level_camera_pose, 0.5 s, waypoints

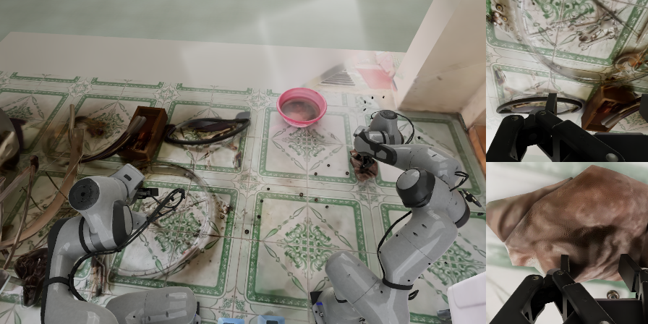R 561 1198 802, -1 100 0, 10 0 -100, 58. L -367 849 449, -2 88 47, -100 1 -7, 88. Camera 1241, -2 83 56, 100 2 0
R640800451499600500510500400058 L408712362498588547400501493088

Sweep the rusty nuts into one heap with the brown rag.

R630804452500600499510499401058
